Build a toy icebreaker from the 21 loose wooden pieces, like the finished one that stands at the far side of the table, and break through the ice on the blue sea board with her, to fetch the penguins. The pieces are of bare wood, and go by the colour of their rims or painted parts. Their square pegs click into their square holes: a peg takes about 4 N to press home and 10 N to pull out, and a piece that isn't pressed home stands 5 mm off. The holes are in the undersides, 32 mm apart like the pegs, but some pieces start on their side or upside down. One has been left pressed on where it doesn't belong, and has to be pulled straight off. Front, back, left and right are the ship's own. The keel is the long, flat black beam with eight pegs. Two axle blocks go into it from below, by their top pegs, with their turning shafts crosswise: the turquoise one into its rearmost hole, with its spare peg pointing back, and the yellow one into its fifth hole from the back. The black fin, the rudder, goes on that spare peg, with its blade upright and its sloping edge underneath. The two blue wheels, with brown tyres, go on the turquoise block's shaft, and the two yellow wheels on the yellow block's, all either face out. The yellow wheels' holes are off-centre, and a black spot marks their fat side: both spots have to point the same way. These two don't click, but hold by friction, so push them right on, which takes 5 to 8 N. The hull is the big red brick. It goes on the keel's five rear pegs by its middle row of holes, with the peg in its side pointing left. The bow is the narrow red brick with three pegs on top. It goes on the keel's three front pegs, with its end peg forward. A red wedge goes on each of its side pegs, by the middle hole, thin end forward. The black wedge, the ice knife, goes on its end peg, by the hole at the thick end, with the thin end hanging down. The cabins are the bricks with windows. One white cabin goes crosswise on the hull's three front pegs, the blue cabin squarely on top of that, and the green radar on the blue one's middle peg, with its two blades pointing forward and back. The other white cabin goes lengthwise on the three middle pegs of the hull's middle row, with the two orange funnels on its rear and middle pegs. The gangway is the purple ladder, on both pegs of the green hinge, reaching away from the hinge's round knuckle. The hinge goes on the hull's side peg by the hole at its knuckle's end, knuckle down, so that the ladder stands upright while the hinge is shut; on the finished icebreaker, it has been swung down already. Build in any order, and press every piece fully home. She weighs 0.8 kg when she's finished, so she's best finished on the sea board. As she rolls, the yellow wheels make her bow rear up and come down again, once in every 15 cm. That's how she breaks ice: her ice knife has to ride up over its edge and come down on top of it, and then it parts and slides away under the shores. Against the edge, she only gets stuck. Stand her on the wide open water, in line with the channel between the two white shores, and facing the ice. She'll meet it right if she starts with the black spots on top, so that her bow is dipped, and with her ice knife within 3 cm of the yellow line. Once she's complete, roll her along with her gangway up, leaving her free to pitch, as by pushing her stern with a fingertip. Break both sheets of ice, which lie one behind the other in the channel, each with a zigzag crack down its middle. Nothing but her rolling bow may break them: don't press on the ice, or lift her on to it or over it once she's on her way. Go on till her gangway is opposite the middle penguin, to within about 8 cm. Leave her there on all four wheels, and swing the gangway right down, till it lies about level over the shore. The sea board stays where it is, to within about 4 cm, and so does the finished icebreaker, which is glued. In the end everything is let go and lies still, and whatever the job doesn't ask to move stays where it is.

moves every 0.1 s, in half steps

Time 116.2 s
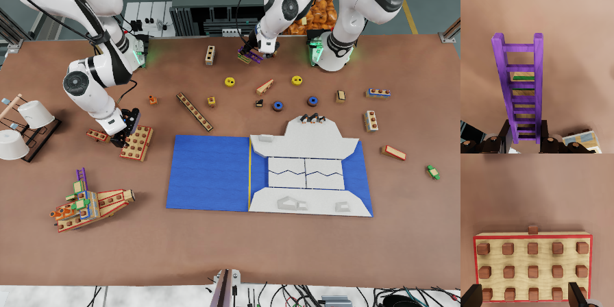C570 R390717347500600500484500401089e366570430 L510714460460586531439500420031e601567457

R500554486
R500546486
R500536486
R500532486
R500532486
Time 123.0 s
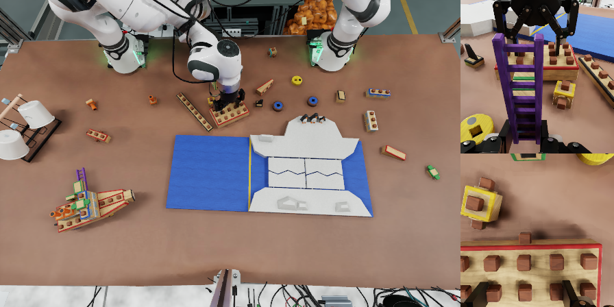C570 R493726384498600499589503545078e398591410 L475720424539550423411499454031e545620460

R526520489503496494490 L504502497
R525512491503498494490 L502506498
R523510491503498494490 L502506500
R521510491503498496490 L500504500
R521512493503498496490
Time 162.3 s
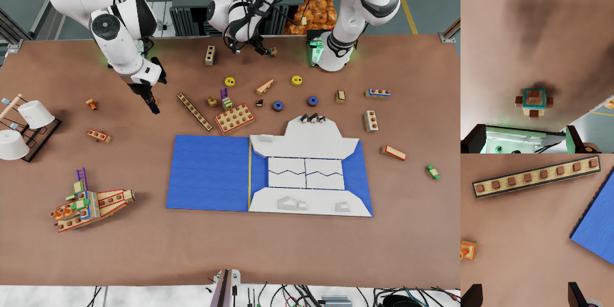C570 R418693371499600500549500413088e372566464 L539717468568570520471501596084e574582444

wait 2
L509514507
L517528512
L530544518500502500500
L532556520
L528558520
L524556519
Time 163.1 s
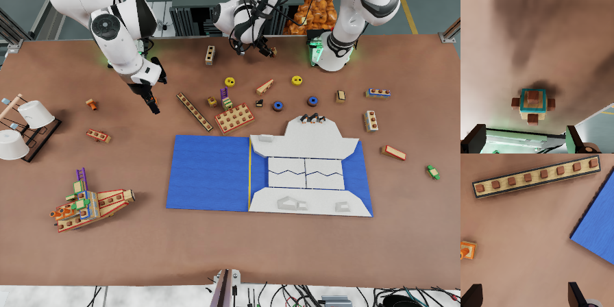C570 R418693371499600500549500413088e372566464 L546721470569570520472501596084e574582444

L518552517
L512548516
L508544513
L502540512
L502538512
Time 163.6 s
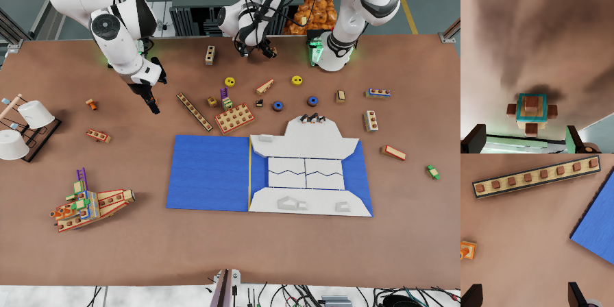C570 R418693371499600500549500413088e372566464 L550725471569570520472501596084e573582444

L502538512
L503538510
L505538511
L501536510
L497532510
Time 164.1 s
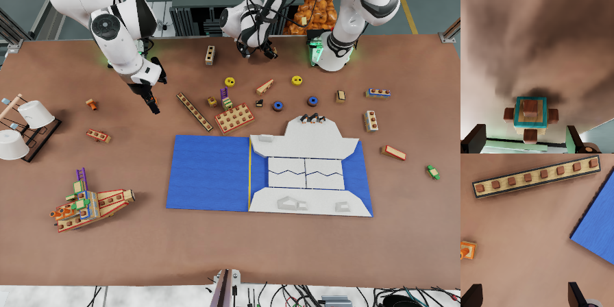C570 R418693371499600500549500413088e372566464 L552728472569570520472500596084e573583444

L493528507
L491526507
L491526507
L491524505
L494518503
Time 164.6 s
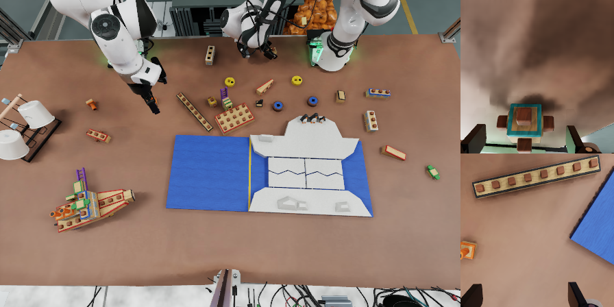C570 R418693371499600500549500413088e372566464 L551730473568570520472500596084e572583444

L494510497
L491504493
L491500491
L493496491
L499496496
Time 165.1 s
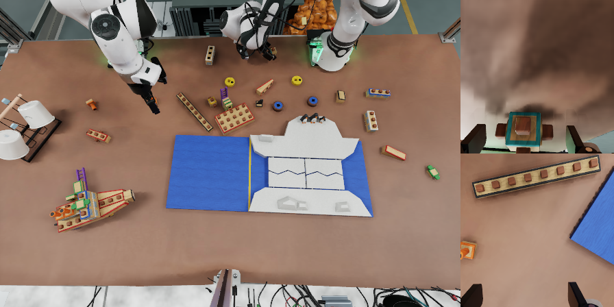C570 R418693371499600500549500413088e372566464 L550732473568571520472500596084e570585443

L502496498
L504496499
L504496499
L504496499
L504496499
L502496498
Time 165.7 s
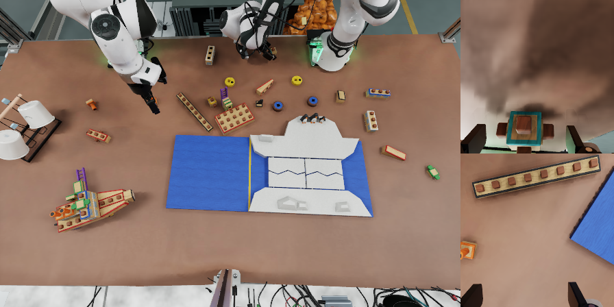C570 R418693371499600500549500413088e372566464 L551731473568570519472501596084e570585443

hold
hold
hold
L500498500500500502460
L500498500500500502460
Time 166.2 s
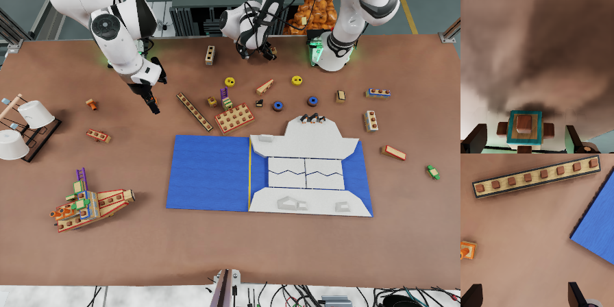C570 R418693371499600500549500413088e372566464 L551731473569570519472501596082e570585443

L500498500500500502460
L500498500500500502460
L500498500500500502460
L500498500500500502460
L500498500500500502460
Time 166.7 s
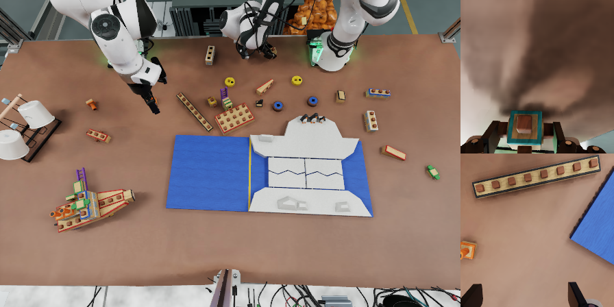C570 R418693371499600500549500413088e372566464 L551731473569570519472501596058e570585443

hold
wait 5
L504502503
L504502503
L504486501
L502468500
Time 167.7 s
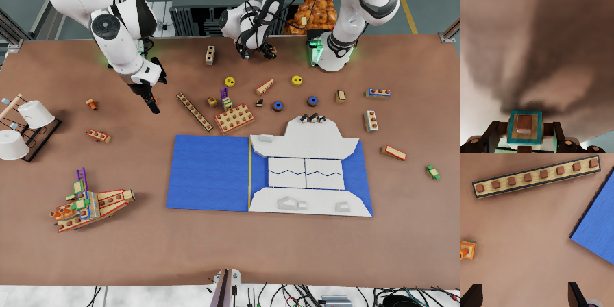C570 R418693371499600500549500413088e372566464 L551731473568571519472501596058e571584444

L484446482501502506490
L471426464502502512490
L447422428503502523490
L431426400504502531490
L424434371505504539490
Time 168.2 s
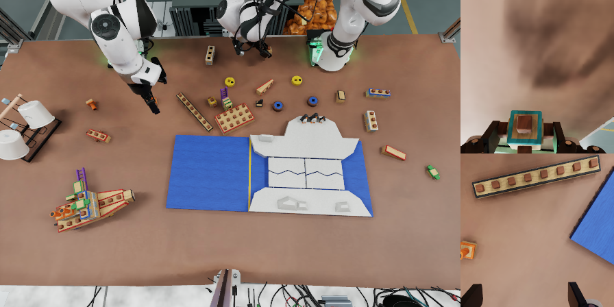C570 R418693371499600500549500413088e372566464 L541721463558579518473498596058e580577445

L421444350502506545490
L424452341500508548490
L431456339500508548490
L446462362498508542490
L456466379499508538490
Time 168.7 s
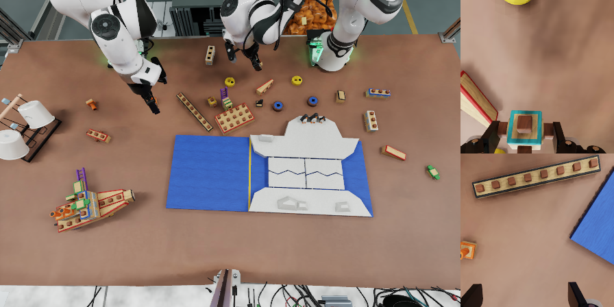C570 R418693371499600500549500413088e372566464 L526711435532593516478491597058e593571445

L474474408498508530490
L487480430501506526490
L492482442501504522490
L489484448501504520490
L471482428502504529490
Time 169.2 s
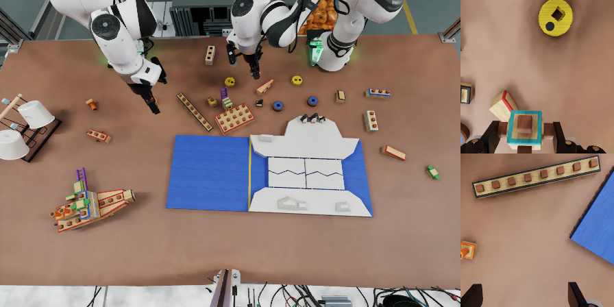C570 R418693371499600500549500413088e372566464 L523708421517598512483491598058e599568446

L454480405501504536490
L436486371500506546490
L429494347499506550490
L423508334497508554490
L417522332497508554490
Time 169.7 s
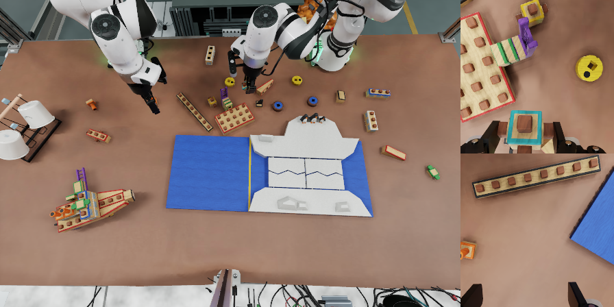C570 R418693371499600500549500413088e372566464 L512703397486599508491491599058e601569442

L410542331497508552490
L400556329497508552490
L390562326497508552490
L382566325497508554490
L380564325497508554490e480622304
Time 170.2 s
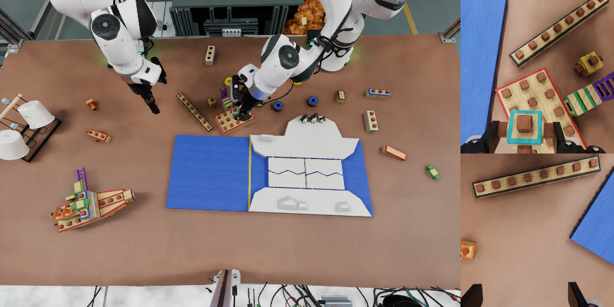C570 R418693371499600500549500413088e372566464 L499708367456590503500497600058e596577425

L380562325497506556490e503640297
L390558340499502552490
L398558355501500551490
L419564392503498539490
L435568425504496529490
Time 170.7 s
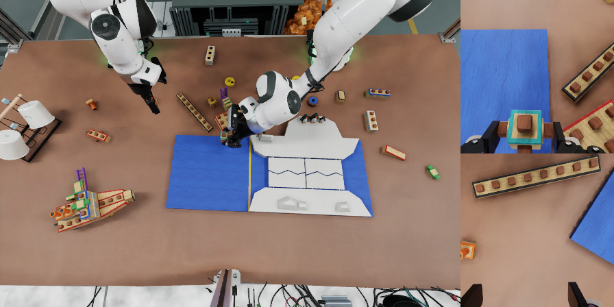C570 R418693371499600500549500413088e372566464 L487716344435576502505501600058e598595399

L452566453506496519490
L462562471504496515490
L471550478505496511490
L474542480505496511490
L478530481505496509490
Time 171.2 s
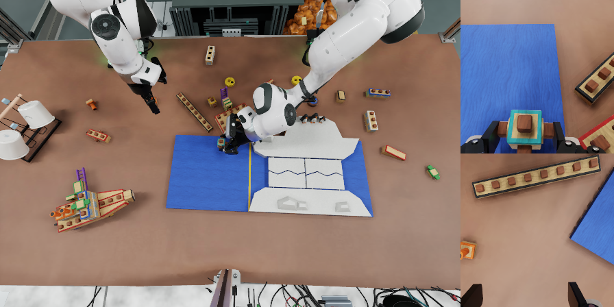C570 R418693371499600500549500413088e372566464 L483724342433574503505501600058e598604393

L480524481505494509490
L482518482503494508490
L482518483503496508490
L482518485505496509490
L484518486505496509490
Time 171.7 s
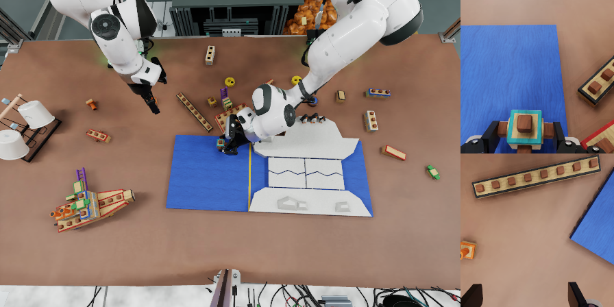C570 R418693371499600500549500413088e372566464 L483725341432573502505502600058e597605392

L486520486505496507490
L491518491503498504490
L495514495
L498506500
L501502504
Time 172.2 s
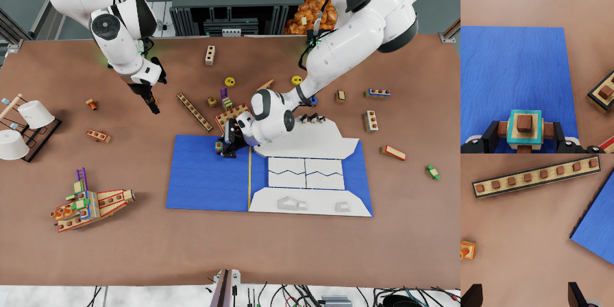C570 R418693371499600500549500413088e372566464 L481727339430571502503500600058e598609390

L503502506
L503502506
L503502506
L503502506
L503502506
L503502506
L503502506
L503502506
R512506502 L503502504
R526512503500498500500 L502500502500500500490
R557526508500492500500 L502500502500500500514
R583540511500488500500 L502500502500500500512
R617558514502484500500 L502500502500500500512
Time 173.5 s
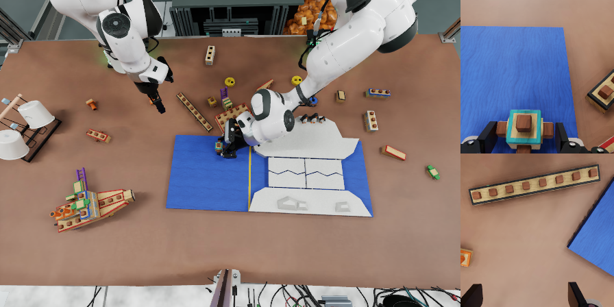C570 R425695373499600497552499415088e373566461 L481727339430571502503500600067e598609390

R641570515504482499500 L502498500500500500506
R656574513506480497500 L513482496
R658576511509480495500 L523470491
R640570507509484495500 L549446492
R625564504509486495500 L571424497500498498500
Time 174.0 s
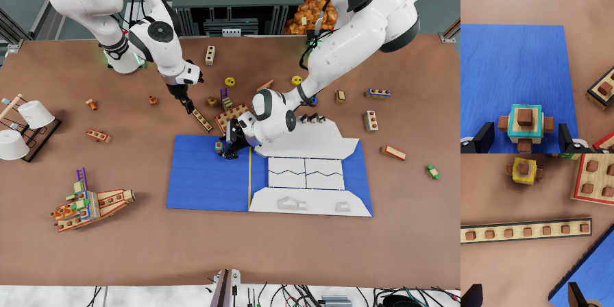C570 R446705376498600496561498421088e376567444 L482727339430571502503500600069e598609390

R595550500508490497500 L608414524500500484500
R571538499506492497500 L634412552500502472500
R543524494504496499500 L663414580502500456500
R523514491 L683416595501498446500
R511508489 L696418601500498439500
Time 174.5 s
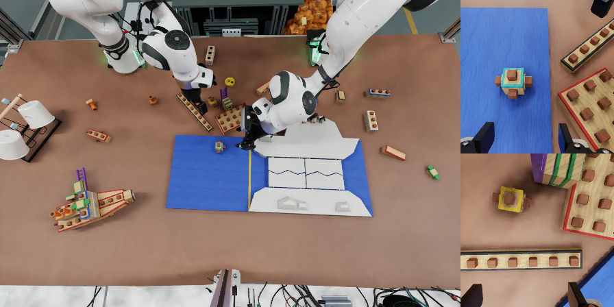C570 R458711378500600499565499424088e379572430 L504715346442582503504500600069e604587406

R506506489 L700416601498496437500
R505506491 L700416601496496437500
R505506493 L699418599496496439500
R504508497 L693422596495494443500
R502506498 L688424591495494445500
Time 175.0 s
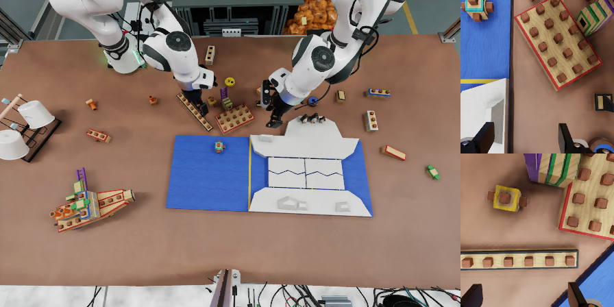C570 R459712377500600499565499424088e379572429 L533704361472596503506498600069e608569434

L665434578494494451500
L647440566494494457500
R498498502 L613452547492494467500
R496496501 L591464530494494473500
R496496501 L563474514494494481500
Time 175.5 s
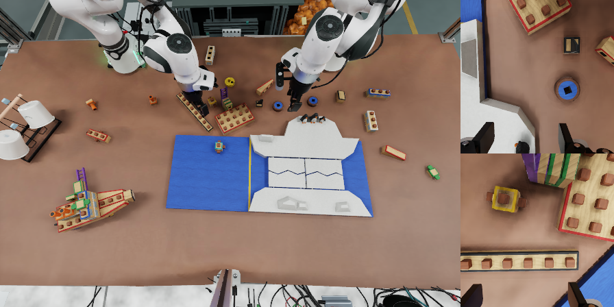C570 R459713377500600500565500424088e380573428 L555695374495600502505498600069e614565457

R498496502 L544482504496494487500
R498496502 L533486496495494489500
R498496502 L527488494495494491500
R498496502 L527486494495494491500
R498496502 L525486493495496491500
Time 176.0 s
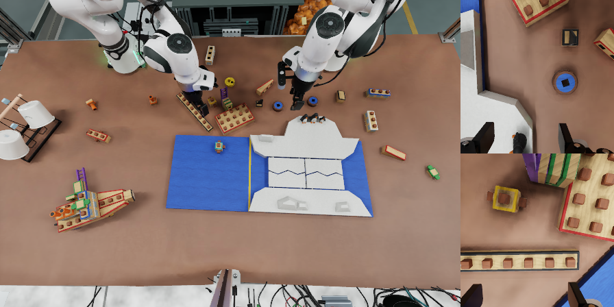C570 R459713377500600500565500424088e380573428 L558695375498600502504498600069e614565459

R498496502 L521486495495496493500
R498496500 L515488496497498496500
R498496502 L508492499
R498496502 L504496501
hold
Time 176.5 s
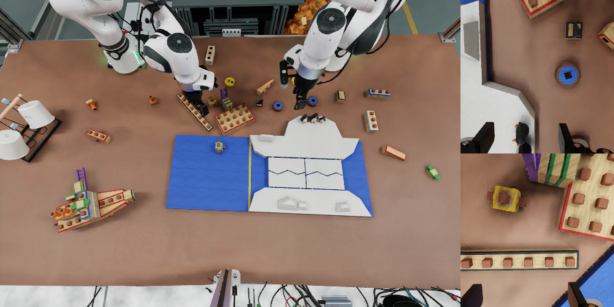C570 R459712376500600499565500424088e380573428 L560693374500600500503500600069e615565461

hold
L498504500
L496504499
R498502502 L496502499
R498502502 L496502499
L496502499
L496502499
L496502499
L496502499
L496502499
R500516500 L496502499
R500532500 L496502497
R502556500 L496502497
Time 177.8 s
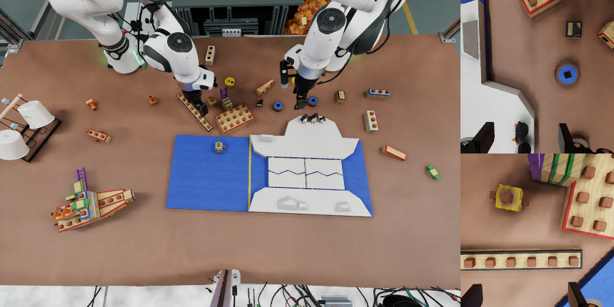C570 R458713377499600499565501424088e380573428 L560693374500600500503500600069e615565461

R506570499 L496502497
R512574500 L496502499
R516574500 L496502497
R518566498 L496502497
R519556496 L496502497
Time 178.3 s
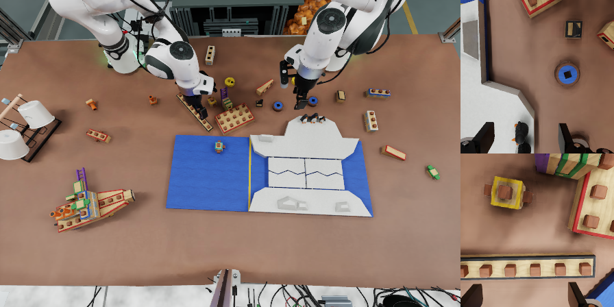C570 R457722378498600499564501424088e381576422 L560693374500600500503500600069e615565461

R519548494 L496502497
R519536492 L496502497
R519534490 L496502497
R519534490 L496502497
R519536490 L496500497
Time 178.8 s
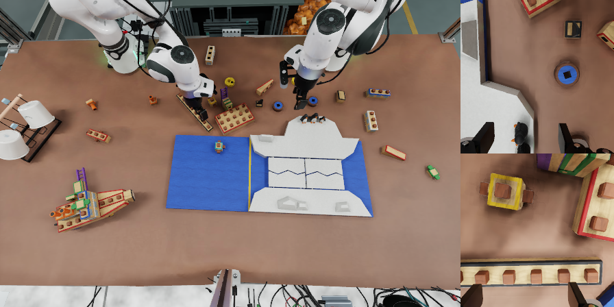C570 R457726378498600499564501424088e383578419 L560693374500600500503500600069e615565461

R519538490 L496500497
R519534490
R519530490
R519524490
R519522490
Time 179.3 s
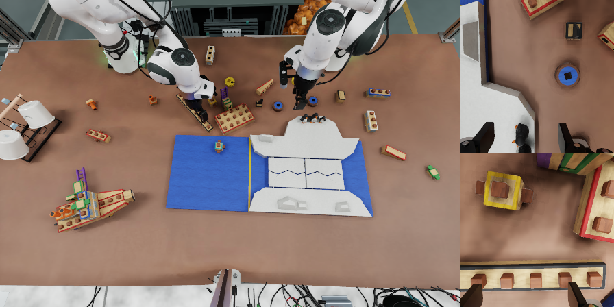C570 R457728378498600499564501423088e383579418 L560693374500600500503500600069e615565461

R519520490
R519520492
R517520494
R513516496
R506510497
